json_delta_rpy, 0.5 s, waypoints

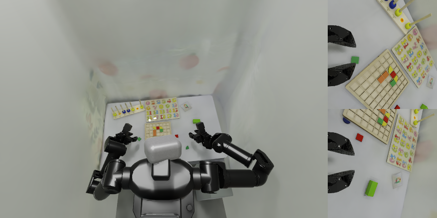R 401 -235 121, 58 27 -77, 41 -91 -1, 36. L 379 235 97, 47 -32 -82, -57 -82 0, 39. Camera -120 -21 1444, 49 1 -87, 0 -100 -1

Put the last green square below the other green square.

{"right": {"position": {"x": -13.8, "y": -50.1, "z": 10.0}, "rotation": {"roll": 0.0, "pitch": -1.5, "yaw": 3.4}, "grip": 0.40}, "left": {"position": {"x": 0.1, "y": -22.0, "z": -44.0}, "rotation": {"roll": 2.1, "pitch": 3.1, "yaw": -3.9}, "grip": 0.41}}
